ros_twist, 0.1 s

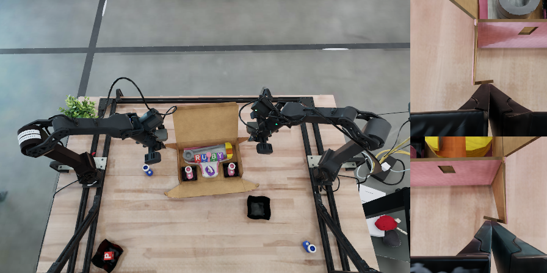R 141 -183 69, -3 42 -91, 100 8 0, 0. L 110 182 70, 4 -42 -91, -100 -8 0, 0. Camera -305 10 1041, 43 0 -90, -1 -100 0

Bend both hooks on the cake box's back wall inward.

right_twist: {linear: {x: 0.058, y: -0.037, z: 0.002}, angular: {x: 0.00, y: 0.00, z: 0.00}}
right_gripper: {position: 0.000}
left_twist: {linear: {x: 0.052, y: 0.043, z: 0.001}, angular: {x: 0.00, y: 0.00, z: 0.00}}
left_gripper: {position: 0.000}
